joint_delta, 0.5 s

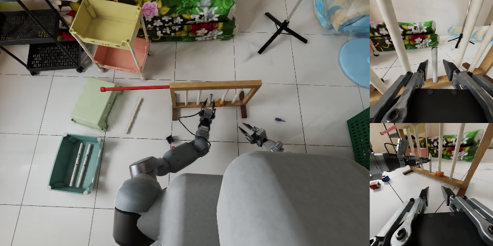R joints -69 44 -10 72 33 31 -21, 388 -191 116, 67 66 -34, 70 -71 0, 33. L joints 49 -79 37 -54 -27 -32 -39, 530 -9 126, 97 -18 -14, -18 -98 0, 37. Camera 75 114 1201, 28 1 -96, 6 -100 0

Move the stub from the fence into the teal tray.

R500500500500500500500501 L482480494542486489521499
